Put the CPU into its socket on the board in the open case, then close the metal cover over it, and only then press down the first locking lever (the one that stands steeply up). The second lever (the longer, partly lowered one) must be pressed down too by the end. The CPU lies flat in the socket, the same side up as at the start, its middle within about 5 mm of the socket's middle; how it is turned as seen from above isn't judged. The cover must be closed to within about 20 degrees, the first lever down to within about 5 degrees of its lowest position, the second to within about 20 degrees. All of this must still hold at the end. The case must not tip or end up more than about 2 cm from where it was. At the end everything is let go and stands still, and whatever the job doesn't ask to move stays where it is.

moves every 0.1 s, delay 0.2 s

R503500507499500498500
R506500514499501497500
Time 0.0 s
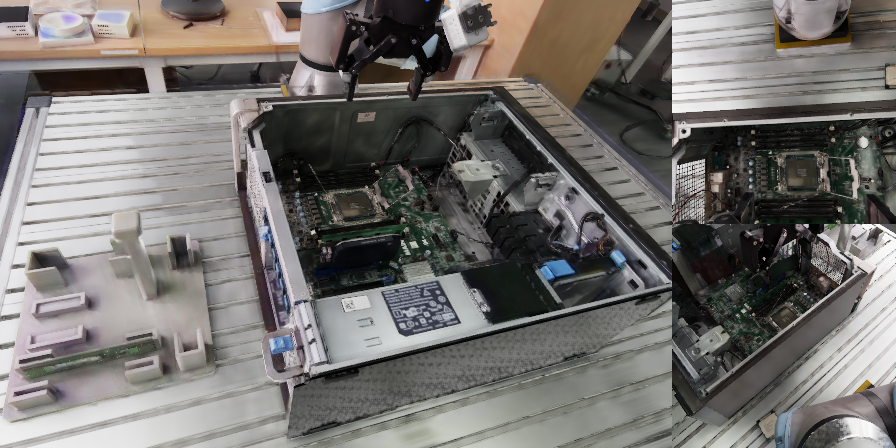C547 R529574375496600507597502526087

R514500533496502497490
R520500546494503498490
R525500560491503498481
R527500563490504498490
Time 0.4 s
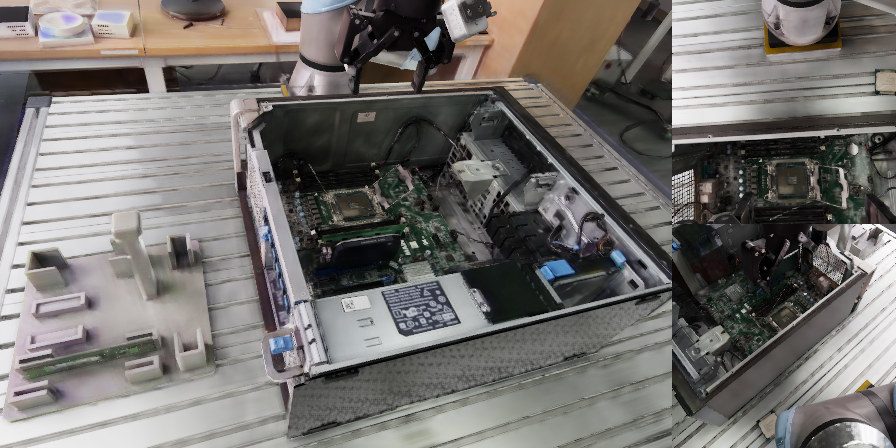C547 R533574386499600503597500523078

R529508564491504498482
R530515561492503498490
R531531554494502499491
R531541547496501499500
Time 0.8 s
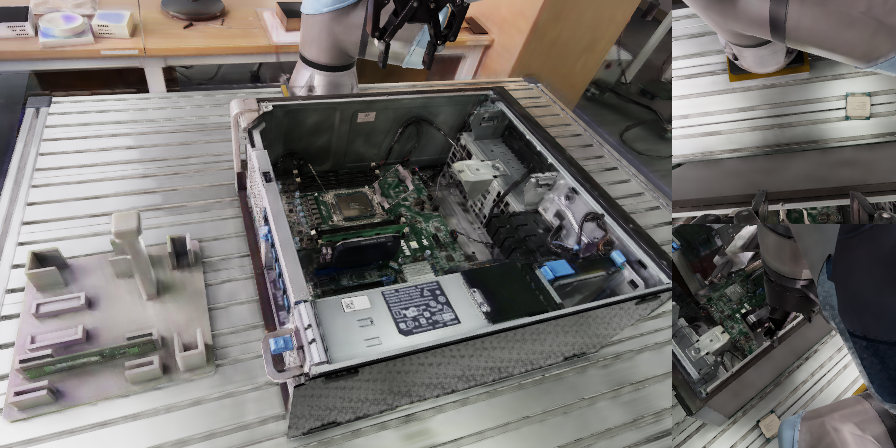C547 R543577409502600492598500519060

R529552538
R528555534
R526555529
R525552527
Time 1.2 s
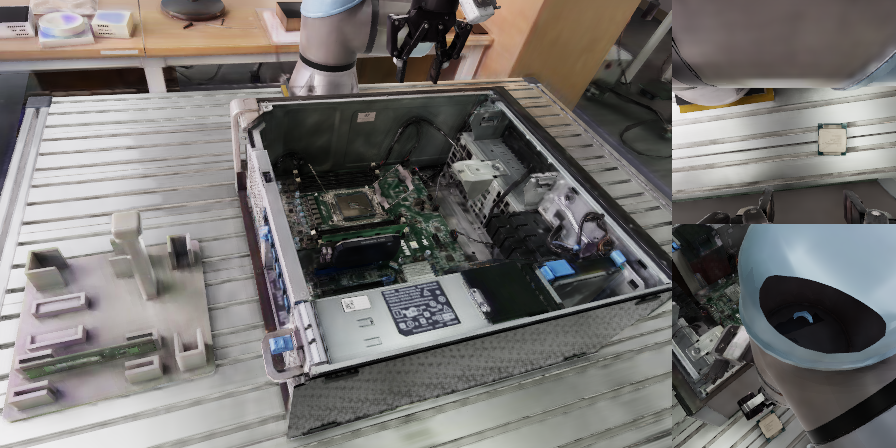C547 R556597426503599488598499518059

R517538519
R512525514
R505510505
R502504503
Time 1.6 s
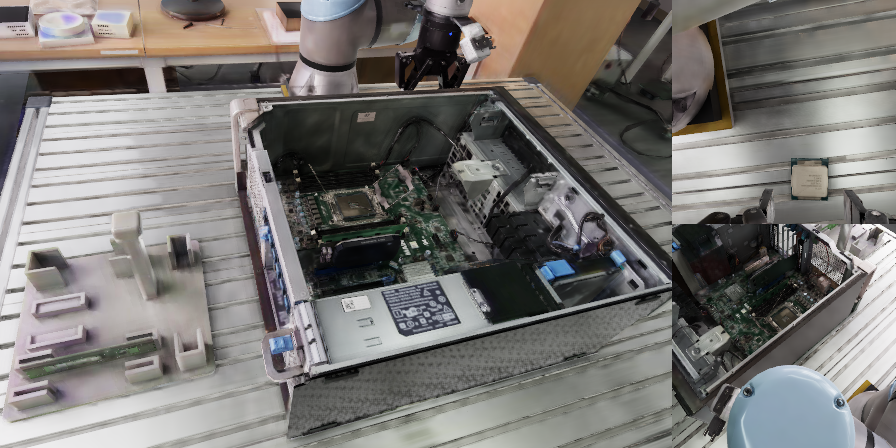C547 R562609432503599488598499518059

hold
hold
hold
hold
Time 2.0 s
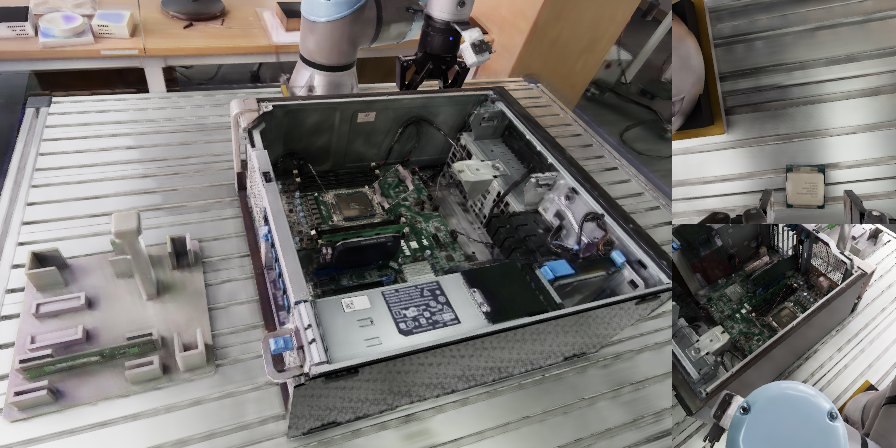C547 R562610433503599489598499518059

R500506500500500501500
R500513500501501501500
R501527500505501501500
R501536499507501501500
R500533500507500501500
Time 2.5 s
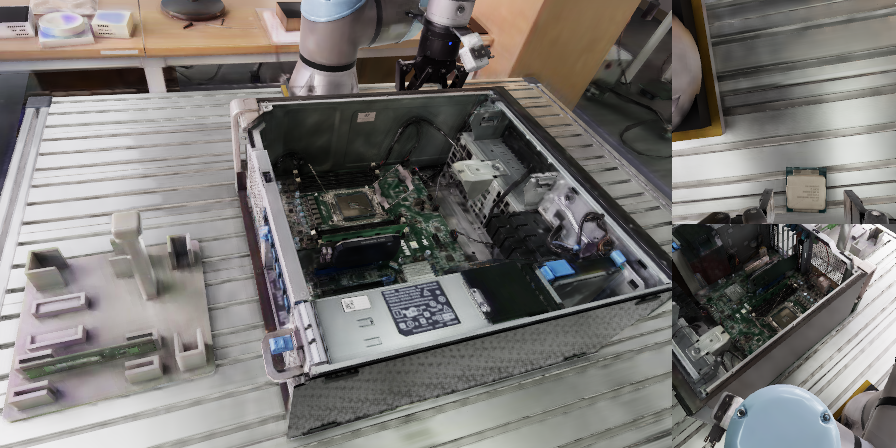C547 R562617433502600492599500517059

R500524501505500501500
R500513500
R500510500
R500504500
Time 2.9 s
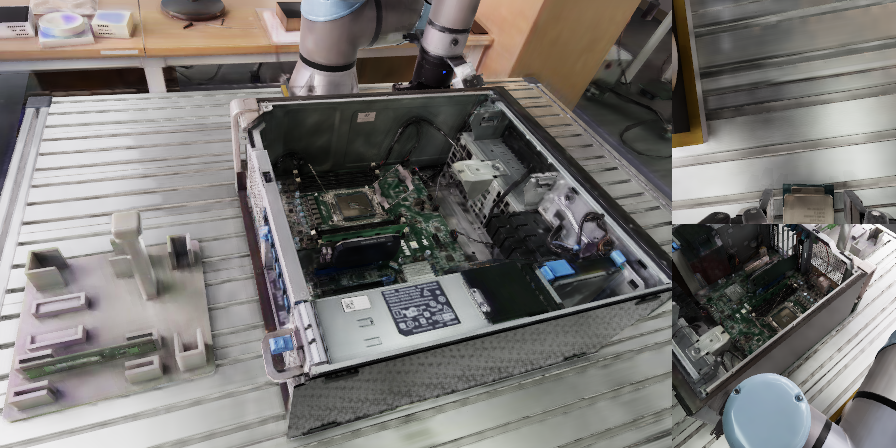C547 R562625433500600498599500517059

hold
hold
hold
R501500500500500500460
